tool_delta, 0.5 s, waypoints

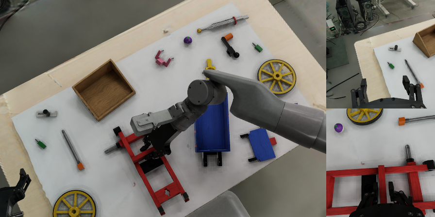R -42 991 201, -58 71 -41, -47 12 87, 20. L -359 844 106, -21 58 78, 97 1 26, 70. Camera 1038, 0 95 31, 100 0 0

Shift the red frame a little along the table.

R500501506500501499480
